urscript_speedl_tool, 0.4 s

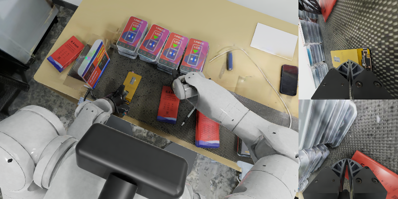R 112 856 270, -9 95 30, 28 31 -91, 0. L -110 858 239, 37 76 54, -42 65 -63, 0. Camera 871, 0 97 23, 100 0 0

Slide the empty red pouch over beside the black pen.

speedl(in_tool([-0.054, 0.094, -0.032, 0.00, 0.00, 0.00]), a=5) # right
rq_move(255) # right
speedl(in_tool([0.016, 0.089, -0.072, 0.00, 0.00, 0.00]), a=5) # left
rq_move(255) # left
